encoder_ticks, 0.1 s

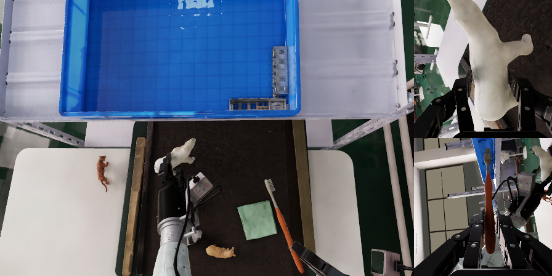R joints 25 -46 -31 48 -10 -80 49, 366 -115 342, 57 82 2, -9 9 -99, 13. L joints -78 79 121 -78 -3 -79 31, 553 197 119, 76 22 -62, -48 -46 -75, 48. Camera 446 8 895, 23 11 -97, 7 -99 -10
2327,1528,1699,2591,1935,1136,2600,13,1156,2952,3422,1162,2017,1154,2405,48

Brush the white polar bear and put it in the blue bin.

2327,1528,1699,2591,1935,1136,2600,0,1171,2952,3411,1166,2030,1139,2461,3
